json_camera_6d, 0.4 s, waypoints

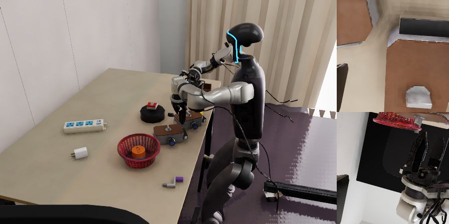R 85 -133 1418, -50 65 -57, 86 42 -29, 81. L 50 21 1248, 6 83 56, 23 54 -81, 81. Camera 756, 0 -86 -51
{"right": {"position": [0.085, -0.133, 1.418], "rotation": [-0.052, 0.640, 0.767, 0.862, 0.416, -0.289], "gripper": 0.081}, "left": {"position": [0.050, 0.021, 1.248], "rotation": [0.970, -0.178, 0.164, 0.235, 0.536, -0.811], "gripper": 0.081}}

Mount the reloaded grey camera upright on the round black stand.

{"right": {"position": [0.085, -0.134, 1.417], "rotation": [-0.054, 0.640, 0.766, 0.862, 0.417, -0.289], "gripper": 0.082}, "left": {"position": [0.093, -0.020, 1.293], "rotation": [0.918, -0.354, 0.177, 0.351, 0.520, -0.778], "gripper": 0.082}}
